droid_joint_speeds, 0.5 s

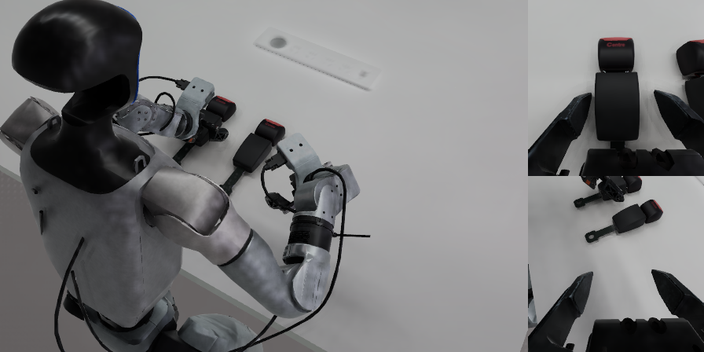R joints -14 -41 5 -18 0 40 71, 260 -136 81, 25 63 -73, 93 -38 -1, 82. L joints -26 15 -10 -6 -43 61 36, 351 114 15, 69 0 -72, 0 -100 0, 82. Camera -339 -471 954, 53 34 -77, 54 -84 -1

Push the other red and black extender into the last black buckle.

[0.00, 0.00, 0.00, 0.00, 0.00, 0.00, 0.00, 0.00, -0.10, -0.13, 0.70, -0.61, -0.98, 1.00, 0.93, 0.00]
